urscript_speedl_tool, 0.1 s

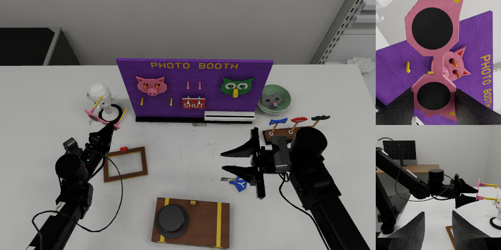R 82 587 232, -100 0 3, 3 0 100, 29. L -248 705 391, 39 0 92, 29 -95 -12, 38. Camera 908, -1 87 49, 100 1 0

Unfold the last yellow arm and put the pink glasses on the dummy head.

speedl(in_tool([0.000, 0.000, 0.000, 0.00, 0.00, 0.00]), a=5) # right
rq_move(169) # right
speedl(in_tool([0.142, -0.064, 0.076, 0.10, 0.75, -0.77]), a=5) # left
rq_move(255) # left
